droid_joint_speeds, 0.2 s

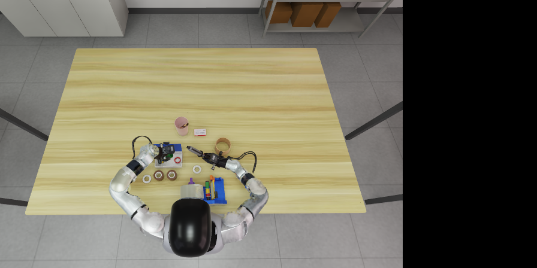R joints -51 -48 81 26 54 -24 27, 336 -47 78, 41 83 -39, -91 36 -19, 20. L joints -82 64 -85 7 -46 36 -46, 331 137 115, 19 -35 -92, 95 29 9, 34. Camera 14 -26 1101, 40 0 -92, 0 -100 0

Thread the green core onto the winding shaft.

[0.00, 0.00, 0.00, 0.00, 0.00, 0.00, 0.00, 1.00, 0.33, 0.29, 0.31, 0.01, -0.46, -0.44, 0.08, 0.68]
